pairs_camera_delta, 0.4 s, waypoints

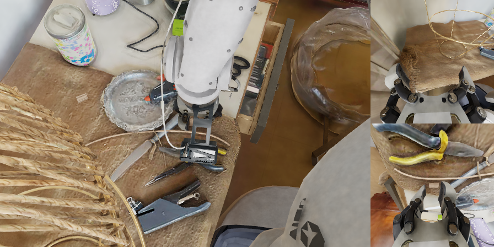R 26 -7 809, 1 37 93, -99 -11 6, 30. L -117 465 478, -80 -40 45, 55 -78 29, 126. Camera 766, -1 -38 -93

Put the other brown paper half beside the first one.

R: position x=-2 y=+2 z=+4 rotation rx=+0.0 ry=-0.2 rz=+0.0 grip=+1
